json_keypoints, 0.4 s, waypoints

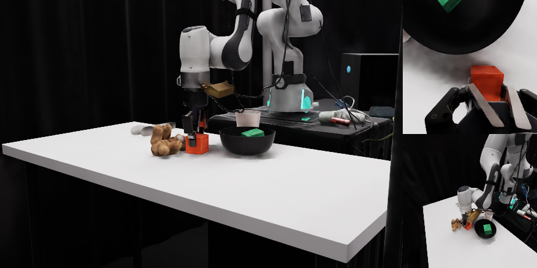R 543 18 35, -1 0 -100, 95 32 -1, 48. Camera 1541 943 325, -73 -66 -19, -67 74 -1
{"arm": {"points": [543.8, 18.2, 155.4, 510.9, 7.1, 35.5, 575.6, 29.0, 35.2]}}

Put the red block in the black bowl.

{"arm": {"points": [539.2, 21.0, 193.4, 525.1, 15.6, 73.5, 552.1, 24.9, 73.3]}}
